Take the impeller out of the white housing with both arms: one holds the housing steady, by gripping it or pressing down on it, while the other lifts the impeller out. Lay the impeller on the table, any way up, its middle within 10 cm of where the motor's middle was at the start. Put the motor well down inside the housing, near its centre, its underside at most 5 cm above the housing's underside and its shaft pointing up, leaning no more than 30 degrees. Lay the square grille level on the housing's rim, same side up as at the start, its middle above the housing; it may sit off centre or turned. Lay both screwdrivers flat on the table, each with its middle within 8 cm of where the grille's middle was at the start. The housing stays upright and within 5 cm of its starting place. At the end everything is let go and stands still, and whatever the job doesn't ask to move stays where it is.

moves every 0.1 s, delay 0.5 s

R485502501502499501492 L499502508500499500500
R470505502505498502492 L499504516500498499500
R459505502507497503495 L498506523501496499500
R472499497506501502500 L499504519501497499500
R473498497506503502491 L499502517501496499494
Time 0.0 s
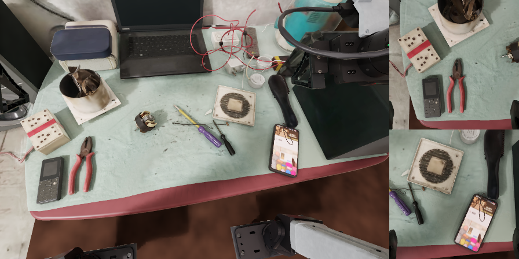C563 R563559310498588547600497509098 L422559291493588548599500513098

R469500500507503502491 L499501520502496499494
R462502500507502503500 L498501525503495500500
R476501498506503503500 L499499520503496500500
R477500499506504503492 L499497519503496500500
R472499500508503503492 L498496522503495500500
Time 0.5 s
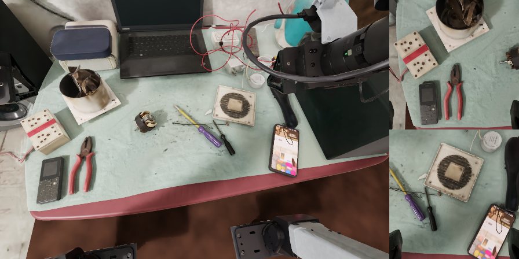C563 R549563311493585552598498517085 L422562297494588546599498515095

R463500500508502503500 L498497527503495500500
R476500499506503503500 L498495521504496500500
R477500501506504503491 L498495521504496500494
R472501503507503503491 L498493523505495501494
R464502502508502503495 L498495528504495500500
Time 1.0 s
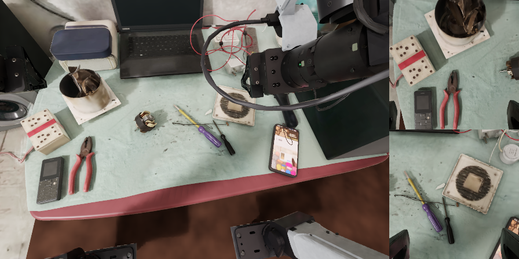C563 R532565313487580559597499523074 L422566305494589545598496520092

R476503502505503502500 L498496521503496500500
R476506503504504501491 L498495522504496500500
R471505505506503502492 L498494524505496501500
R463507504507501503500 L498494528505495501500
R476507503505502501500 L499496522503496500500
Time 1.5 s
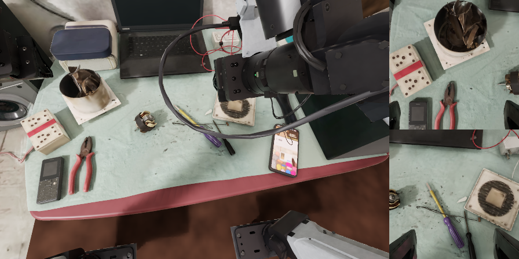C563 R517567313481574565596501527065 L421568313493589545597495524087

R476506503505503501491 L498496522503496500494
R470504505506502502491 L498495525504496500494
R462506504507501502495 L498495528505495500500
R475507503504502501500 L499495522504496500500
R475507503505502501491 L499496522504496500500
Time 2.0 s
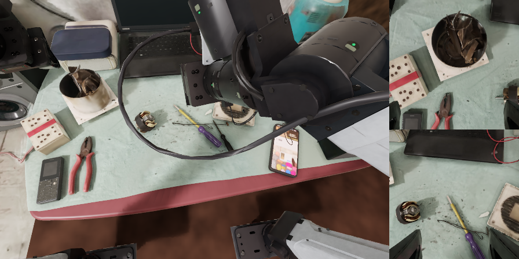C563 R504569314477569569595502530057 L420570320492589545596494528087

R470504505507502502492 L499495525504496501500
R462506504507500502500 L499496529504495501500
R474507503504501501500 L499497523503496500500
R474504503505501502491 L498499521503496500495
R468499504507501503491 L498499521503496500495
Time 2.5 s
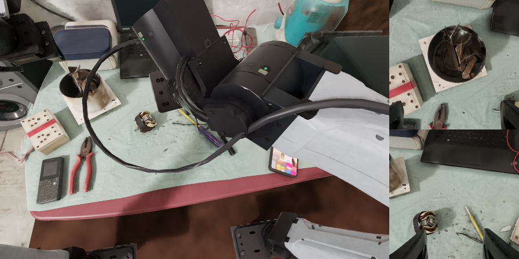C563 R489571315473562574594502533042 L419572328492589546594492533081

R460502504508500503500 L498501523503496500500
R470500504506501502500 L499500519503497501500
R470493505507501504491 L499501519502498501500
R465486507509500506491 L499500520502497501500
R456486507510499506500 L499503522502497500500
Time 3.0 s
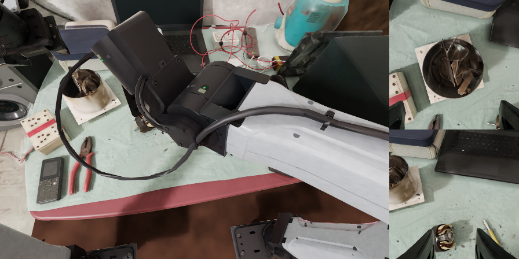C563 R476575316469556577593502536032 L419575335491589545593491536077

R468491504508499503500 L500504516
R467492504508499502491 L500506513500498500500
R463489505509499504491 L500505512500499500500
R455490506510498504500 L500507513499499500500
R467493503507499502500 L500506510
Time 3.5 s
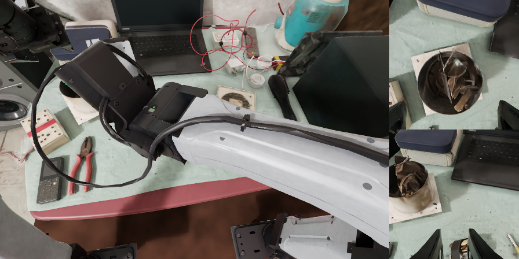C563 R462579317465550579592502539023 L418578341490589545592490539077

R468493503507499502493 L501507510499500500500
R463489505509499505493 L500507510
R455489505510498506500 L500509510499500500500
R466493502507499502500 L501507509
R468499505507499502494 L501508509499500500500
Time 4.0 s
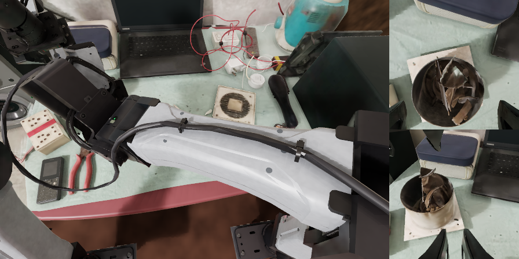C563 R446583318461543581590500544012 L417584344491591541591491541077

R466498511509499504494 L501508508499500500500
R462501513509498504500 L501508509499500500500
R467513516509497502500 L501510508498500500500
R472518520510496503500 L501511508
R478516520509496502500 L501509507499500500500
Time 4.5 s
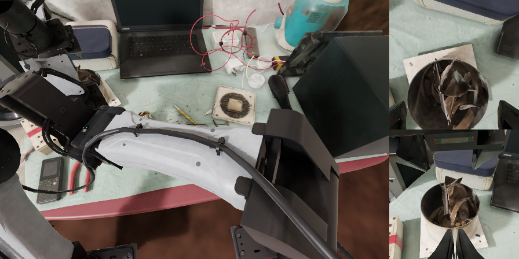C563 R434585320456536583588500547000 L417589346492592538591491541077

R483522518505497500500 L501511506
R488522519503499501500 L502514506499500500500
R492512516 L502514504
R494512511 L502517502
R495509508502500503500 L502519503
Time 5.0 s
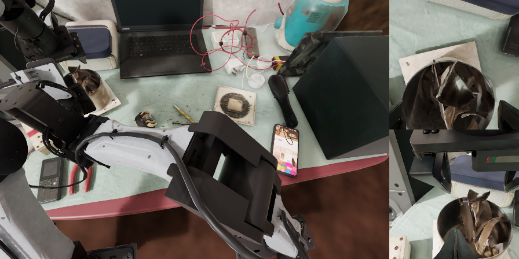C563 R420595325450523584586498551000 L417594347493594534591492541077

R496509507501500503500 L503518502
R498513506500500500500 L503515501
R500514506499501499500 L503512501
R501515506499501498500 L503510501
R501518505498501497500 L502507502
